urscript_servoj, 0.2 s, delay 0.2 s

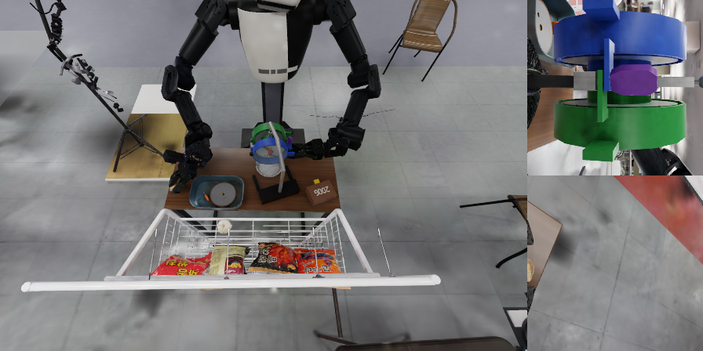R joints -39 -44 60 -74 -101 -23 -72, 554 -497 60, 38 -68 -63, -91 -41 -11, 36. L joints -32 38 -53 -70 47 -20 -63, 439 41 171, 4 -100 -5, -100 -4 0, 11. Camera 955 -73 953, -46 1 -89, 3 100 0
servoj([-0.6880, -0.7600, 1.0441, -1.2872, -1.7554, -0.3956, -1.2566]) # right
rq_move(154) # right
servoj([-0.5641, 0.6556, -0.9231, -1.2274, 0.8195, -0.3536, -1.1037]) # left
rq_move(224) # left

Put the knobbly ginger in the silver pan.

servoj([-0.6156, -0.9295, 1.0564, -1.6780, -1.6907, -0.4446, -1.4176]) # right
rq_move(255) # right
rq_move(255) # left
